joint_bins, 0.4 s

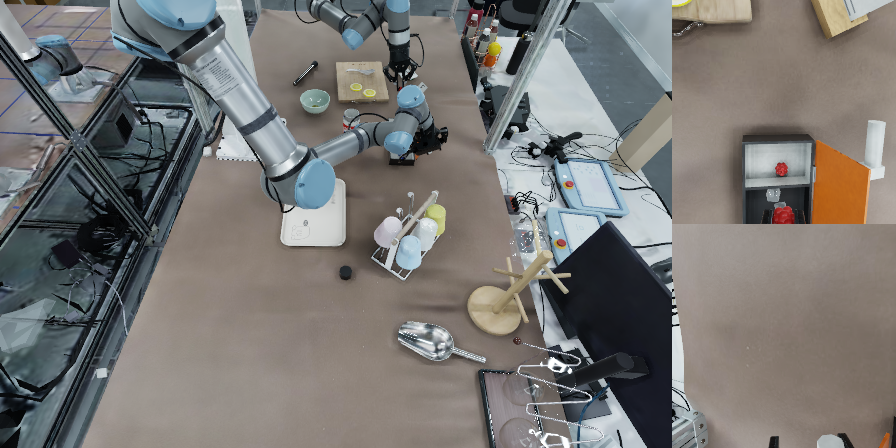R joints 47 -47 69 -50 104 -210, 719 -154 123, 45 24 -86, -88 0 -47, 44. L joints -47 -135 -88 -97 -116 210, 600 127 191, 17 -13 -98, 98 0 18, 18. Camera 413 -1138 1000, -3 58 -81, 100 6 0

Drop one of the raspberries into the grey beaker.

128 128 128 128 128 128 128 127 127 126 130 127 129 1
